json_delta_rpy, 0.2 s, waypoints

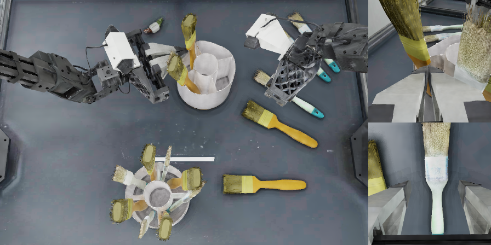R 167 -226 43, 4 6 -100, 81 -59 0, 47. L 204 3 110, 41 -90 -12, -91 -42 1, 0. Camera -148 -4 822, 28 0 -96, -1 -100 0

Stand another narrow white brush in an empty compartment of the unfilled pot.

{"right": {"position": {"x": 0.8, "y": 0.3, "z": -0.3}, "rotation": {"roll": -0.1, "pitch": 0.1, "yaw": 0.4}, "grip": 0.74}, "left": {"position": {"x": -6.6, "y": 8.9, "z": -26.0}, "rotation": {"roll": 4.4, "pitch": 1.5, "yaw": -0.5}}}
